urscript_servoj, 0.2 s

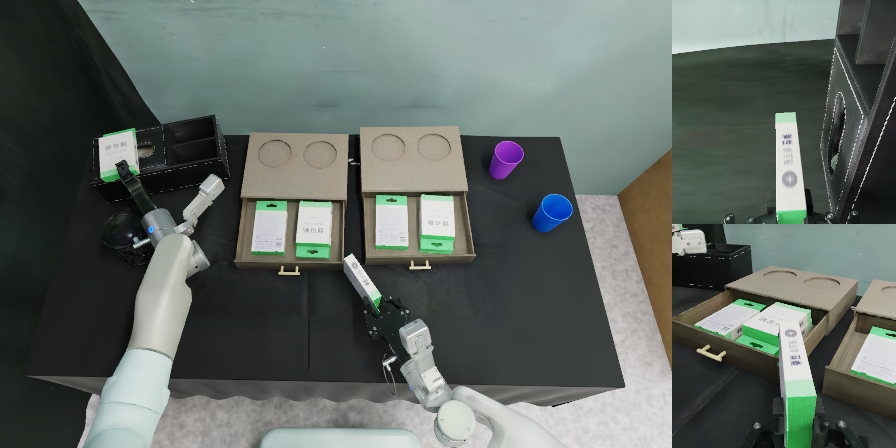R joints 12 48 -69 -107 33 -15 -31, 396 -42 77, 84 51 -17, 52 -85 0, 20. L joints -30 19 20 -55 51 40 18, 632 483 145, 78 62 2, 3 -1 -100, 17. Camera 150 4 916, 44 4 -90, 5 -100 -2
servoj([0.2151, 0.8434, -1.1967, -1.8673, 0.5752, -0.2550, -0.5468]) # right
rq_move(182) # right
servoj([-0.5175, 0.3332, 0.3485, -0.9612, 0.8973, 0.6923, 0.3091]) # left
rq_move(193) # left

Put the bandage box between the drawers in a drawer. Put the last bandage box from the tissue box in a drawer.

servoj([0.2372, 0.8709, -1.1771, -1.9051, 0.6019, -0.2292, -0.5365]) # right
rq_move(203) # right
servoj([-0.4869, 0.3532, 0.3649, -1.0447, 0.9121, 0.7306, 0.2669]) # left
rq_move(215) # left
